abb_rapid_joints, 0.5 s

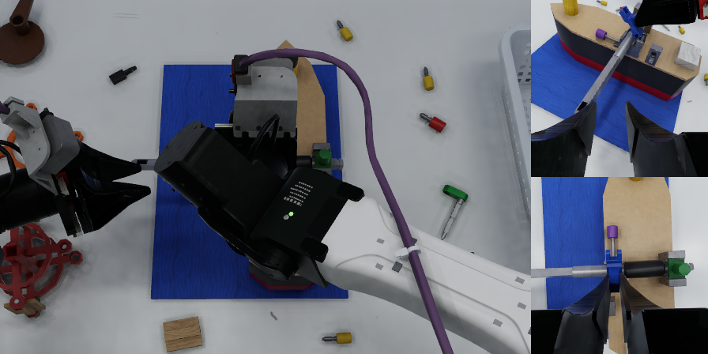R joints 58 102 82 -35 43 43, 310 9 155, 80 0 -60, 1 -100 1, 10. L joints -1 73 24 32 63 8, 286 152 142, 42 -90 -13, -89 -44 13, 29. Camera 4 4 860, 37 0 -93, 2 -100 1
T_ROB_R: MoveAbsJ [58.3,102.0,82.3,-34.8,43.0,43.0], vmax, fine, tool0;
T_ROB_R: g_MoveTo 9.7;
T_ROB_L: MoveAbsJ [-0.9,73.4,23.8,32.3,62.6,8.4], vmax, fine, tool0;
T_ROB_L: g_MoveTo 28.6;

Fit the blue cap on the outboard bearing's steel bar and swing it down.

T_ROB_R: MoveAbsJ [59.1,101.6,81.0,-34.1,43.1,43.7], vmax, fine, tool0;
T_ROB_R: g_MoveTo 0.0;
T_ROB_L: g_MoveTo 29.2;
